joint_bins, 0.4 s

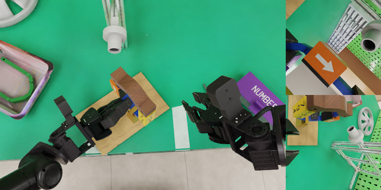R joints -35 -59 30 -135 -109 59 -46, 422 -126 291, 62 43 -65, 57 -82 1, 29. L joints -33 47 -81 -92 97 -20 -21, 481 44 135, 60 -80 -1, -57 -44 70, 12. Camera 207 4 978, 33 -1 -94, -4 -100 0

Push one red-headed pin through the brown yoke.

174 105 116 118 169 100 159 67 114 128 126 139 132 155 103 0
